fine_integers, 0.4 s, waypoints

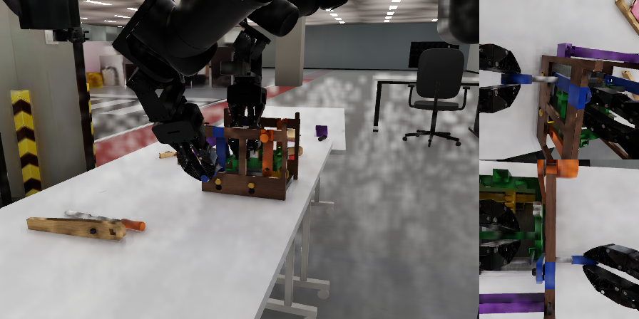R 419 -33 85, 0 17 -98, 100 -3 -1, 12. L 466 101 71, -20 -49 -85, -98 3 21, 16. Camera 174 842 318, 27 -92 -27, -96 -28 0
41938,-3338,8461,-21593,-20939,-1813,1210,46631,10124,7142,18679,-18228,2873,1591

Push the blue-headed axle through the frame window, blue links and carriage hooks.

41946,-3337,8468,-21592,-20935,-1814,0,46563,8900,7117,18716,-18183,2906,0
